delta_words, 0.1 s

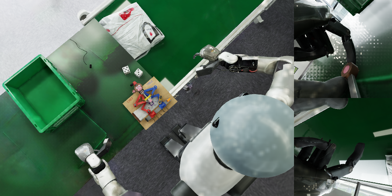R 304 1109 422, -25 97 1, -66 -18 73, 55, tips 96 90 104, 39 161 136, 15 103 70, -4 109 76, -20 105 68. L -350 1221 -99, -26 94 -23, 67 0 -74, 21, tips 93 -108 96, 40 -138 132, 15 -102 70, -3 -112 70, -17 -107 70. Camera 1236, -1 98 18, 100 1 0

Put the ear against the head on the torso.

R open 4t500500500i500500500 L right 1 up 17 tipaway 0 close 21t500501500i500499500m500500500
